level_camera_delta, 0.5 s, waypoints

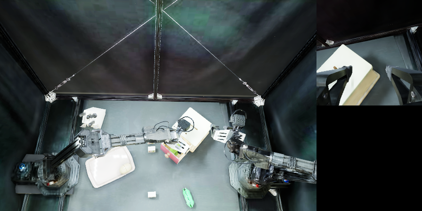R 318 1089 426, -20 63 75, 95 31 0, 63. L 130 1196 356, 33 94 8, -75 22 62, 46. Camera 1255, 3 90 44, 100 -3 0

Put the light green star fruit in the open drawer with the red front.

R499500500500500500500 L508391507501499495502
